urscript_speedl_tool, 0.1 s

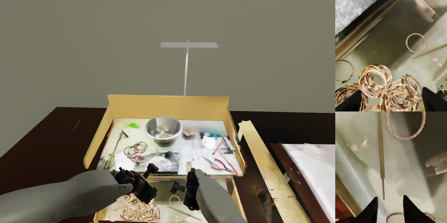R 111 776 386, -2 100 3, 38 -2 92, 31. L -85 707 417, 34 87 36, 73 -1 -68, 74. Base. Camera 760, 0 56 83, 100 0 0

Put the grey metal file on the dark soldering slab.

speedl(in_tool([0.024, -0.039, 0.059, 0.03, -0.02, -0.01]), a=5) # right
rq_move(170) # right
speedl(in_tool([0.000, 0.000, 0.000, 0.00, 0.00, 0.00]), a=5) # left
rq_move(47) # left
set_base([0.000, 0.000, 0.00])
